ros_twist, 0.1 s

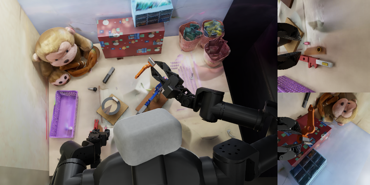R 512 -96 278, 85 50 -16, 48 -63 61, 25. L 272 203 57, 46 -2 -89, 12 99 4, 29. Camera 6 15 1266, 35 -2 -93, -10 -99 -2

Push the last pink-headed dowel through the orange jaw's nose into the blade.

right_twist: {linear: {x: 0.000, y: 0.000, z: 0.000}, angular: {x: 0.00, y: 0.00, z: 0.00}}
right_gripper: {position: 0.000}
left_twist: {linear: {x: 0.019, y: -0.016, z: -0.057}, angular: {x: -0.04, y: -0.14, z: 0.02}}
left_gripper: {position: 0.029}
